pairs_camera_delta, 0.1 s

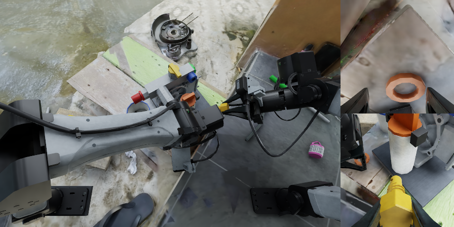R 173 -17 484, -82 14 56, 12 -91 40, 28. L 25 87 548, -1 25 97, -99 14 -4, 55. Camera 692, 0 -39 -92

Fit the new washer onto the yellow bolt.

R: position x=+0 y=+0 z=+0 rotation rx=+0.0 ry=-0.1 rz=+0.0 grip=-28 | L: position x=-7 y=+4 z=+6 rotation rx=-0.9 ry=-1.3 rz=+0.4 grip=+1
